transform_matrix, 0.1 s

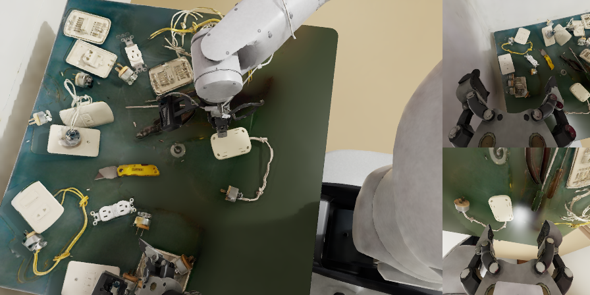R 380 -127 112, -1 1 -100, 38 -92 -1, 98. L 456 241 265, 79 -12 -60, -17 -99 -2, 121. Camera 308 160 944, 6 -25 -97, -97 -23 0
right matrix: 0.923 0.384 -0.007 0.380 0.384 -0.923 0.008 -0.127 -0.004 -0.010 -1.000 0.112; gripper: 0.098
left matrix: 0.586 -0.166 0.793 0.456 -0.113 -0.986 -0.123 0.241 0.802 -0.018 -0.596 0.265; gripper: 0.121

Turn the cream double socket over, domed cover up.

right matrix: 0.898 0.422 -0.129 0.372 0.417 -0.907 -0.061 -0.109 -0.143 0.001 -0.990 0.093; gripper: 0.097
